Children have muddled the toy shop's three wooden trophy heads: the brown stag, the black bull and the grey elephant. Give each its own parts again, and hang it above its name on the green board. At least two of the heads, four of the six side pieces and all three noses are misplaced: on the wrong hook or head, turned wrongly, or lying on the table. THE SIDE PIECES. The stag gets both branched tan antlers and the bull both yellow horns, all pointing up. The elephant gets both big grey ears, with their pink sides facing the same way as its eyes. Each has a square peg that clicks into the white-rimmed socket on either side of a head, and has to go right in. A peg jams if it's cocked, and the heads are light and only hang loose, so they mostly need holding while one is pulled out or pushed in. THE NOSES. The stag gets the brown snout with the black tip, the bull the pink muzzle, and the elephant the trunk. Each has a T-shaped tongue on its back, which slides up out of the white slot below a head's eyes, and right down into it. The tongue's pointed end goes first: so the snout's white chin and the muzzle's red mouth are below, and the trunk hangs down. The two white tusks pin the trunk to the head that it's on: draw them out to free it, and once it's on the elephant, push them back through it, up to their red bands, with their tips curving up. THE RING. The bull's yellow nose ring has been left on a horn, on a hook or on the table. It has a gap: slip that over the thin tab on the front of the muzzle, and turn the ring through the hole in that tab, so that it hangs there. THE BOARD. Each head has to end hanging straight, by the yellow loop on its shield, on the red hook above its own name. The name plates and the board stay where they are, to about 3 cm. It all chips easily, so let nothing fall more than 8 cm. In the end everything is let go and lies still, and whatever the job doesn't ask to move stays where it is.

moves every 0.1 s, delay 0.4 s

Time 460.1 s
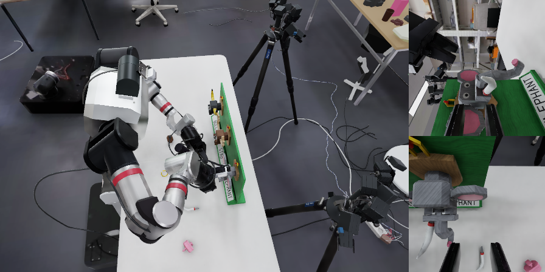C555 R505766367547588506512501401033e462690304 L499776401547501412498600501022e424742490

R503518494501503497500e494512499
R502524491500504497500e493516500
R501528490501504496500e490519500
R498532489501504495500e487521499
R493535487500503495500e485523500
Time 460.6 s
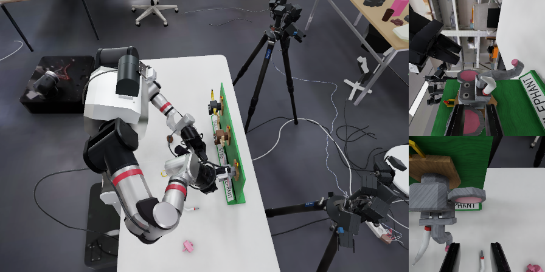C555 R507769367550586506510501401033e461692304 L499776401547501412498600501022e424742490

R488536487500502496500e482523500
R483537487499501496500e479523500
R477538488499500496500e477523501
R471537490500499497500e474521501
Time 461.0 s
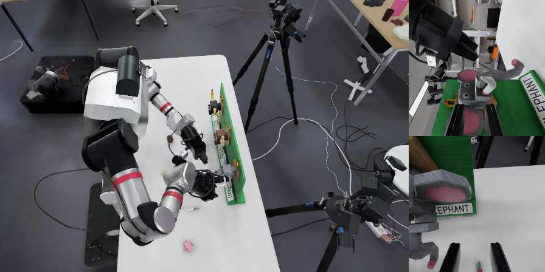C555 R508780362557582504505502400033e456700303 L499776401547501412498600501022e424742490

R467535491499498498500e473519501
R464533494499497499500e473517501
R461530497500496499500e472515502
R460526498500495500500e473512502
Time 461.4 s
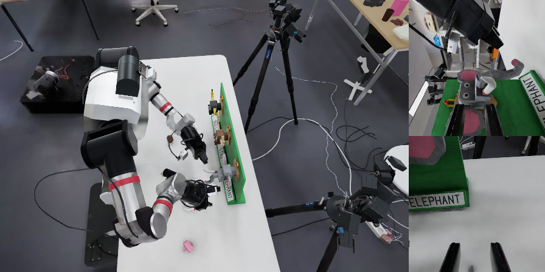C555 R500795358563577504505501400033e447709304 L499776401547501412498600501022e424742490

R461522499500495501500e476509502
R465518501500496500500e479508502
R470514502500496501500e482506503
R476510502501497501500e487504502
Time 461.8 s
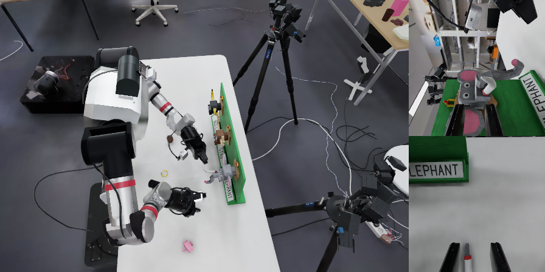C555 R486807356565576507510500401033e436716304 L499776401547501412498600501022e424742490

R487506501e492502501
R494503501e497502501
R498501500
hold
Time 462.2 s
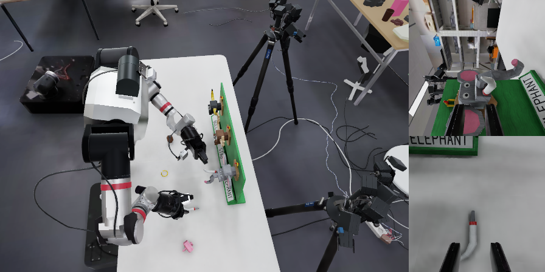C555 R473814357564576512517501401033e428719305 L499776401547501412498600501022e424742490

hold
hold
R502506501499500500495
R505510502499500500495
